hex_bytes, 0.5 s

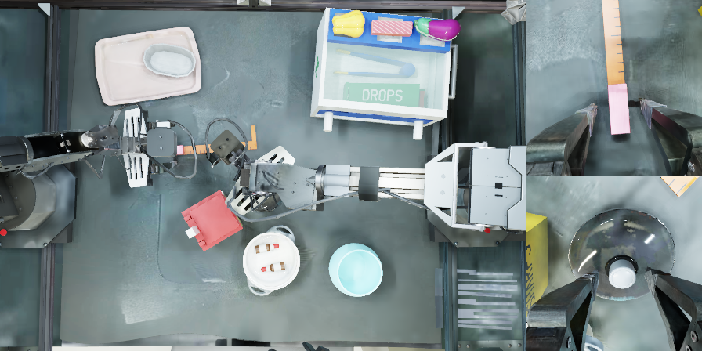R 21 830 25, 1 100 -1, 71 0 71, 44. L -175 844 101, 54 84 5, 7 1 -100, 41. Camera 861, 3 100 6, 100 -3 0

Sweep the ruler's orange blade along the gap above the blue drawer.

72E96262283487D90D38E8007FF7F48057FE7F84D4
